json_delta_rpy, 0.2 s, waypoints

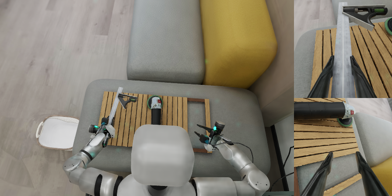R 273 -209 208, 60 64 -49, 76 -25 60, 34. L 339 232 125, 92 -16 -35, -18 -98 -3, 25. Camera -22 45 1125, 44 0 -90, 4 -100 2

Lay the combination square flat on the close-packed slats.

{"right": {"position": {"x": 0.0, "y": 0.1, "z": 0.1}, "grip": 0.83}, "left": {"position": {"x": 2.2, "y": 0.9, "z": -49.3}, "rotation": {"roll": -0.8, "pitch": 1.1, "yaw": 0.9}, "grip": 0.00}}
